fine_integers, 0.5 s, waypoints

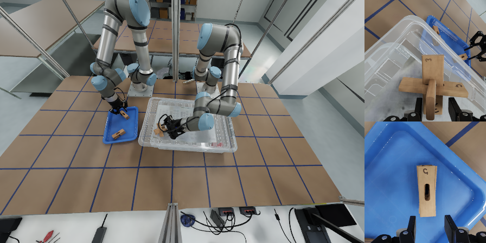R 377 -425 93, -1 1 -100, -77 64 1, 42. L 580 -65 224, -23 -69 -68, -74 -33 59, 39. Camera 870 7 819, -49 7 -87, 2 100 6
37674,-42485,9314,13276,-28450,-199,4219,57982,-6507,22399,20635,-10728,1573,3886

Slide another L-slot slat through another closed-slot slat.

37647,-42690,9101,13262,-28476,-87,4268,58178,-5949,22851,20640,-10730,1560,3874
